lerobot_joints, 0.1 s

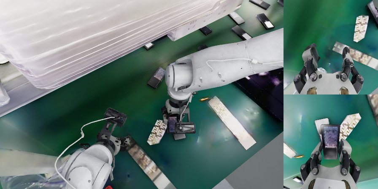R joints 23 -83 -61 -76 -72 -41 -33, 379 -85 64, -30 17 -94, 49 87 0, 55. L joints 60 -50 -54 -104 46 -20 -60, 443 141 101, 36 -44 -82, -82 -57 -6, 77. Camera 294 127 753, 34 -22 -92, -53 -85 0
{"right_j1.pos": 22.8, "right_j2.pos": -83.3, "right_j3.pos": -60.9, "right_j4.pos": -76.3, "right_j5.pos": -71.9, "right_j6.pos": -40.9, "right_j7.pos": -32.5, "right_grip.pos": 46, "left_j1.pos": 59.9, "left_j2.pos": -50.5, "left_j3.pos": -53.8, "left_j4.pos": -103.7, "left_j5.pos": 46.4, "left_j6.pos": -19.5, "left_j7.pos": -60.1, "left_grip.pos": 64}

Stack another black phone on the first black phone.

{"right_j1.pos": 23.8, "right_j2.pos": -84.6, "right_j3.pos": -63.6, "right_j4.pos": -79.4, "right_j5.pos": -74.4, "right_j6.pos": -36.8, "right_j7.pos": -33.7, "right_grip.pos": 12, "left_j1.pos": 59.9, "left_j2.pos": -50.5, "left_j3.pos": -53.8, "left_j4.pos": -103.7, "left_j5.pos": 46.4, "left_j6.pos": -19.5, "left_j7.pos": -60.1, "left_grip.pos": 65}
